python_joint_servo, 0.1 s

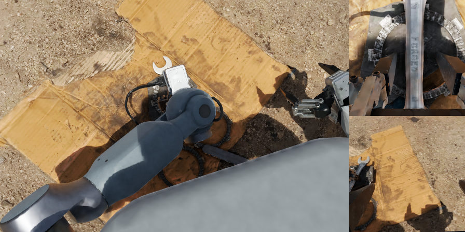R joints -121 50 42 115 32 -1 -6, 296 -321 248, 79 22 -57, 26 -96 -1, 101. L joints 39 -84 43 -69 -85 16 -63, 388 -64 43, 36 1 -93, 0 -100 -1, 48. Camera 97 29 1208, 20 -7 -98, -31 -95 0
right.servo_j([-2.117, 0.871, 0.727, 2.008, 0.563, -0.022, -0.108])
right.gripper.move(0.101)
left.servo_j([0.689, -1.462, 0.754, -1.212, -1.479, 0.279, -1.104])
left.gripper.move(0.048)

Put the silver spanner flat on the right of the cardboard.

right.servo_j([-2.081, 0.876, 0.686, 2.020, 0.550, -0.074, -0.068])
right.gripper.move(0.094)
left.servo_j([0.690, -1.443, 0.751, -1.268, -1.487, 0.283, -1.139])
left.gripper.move(0.055)
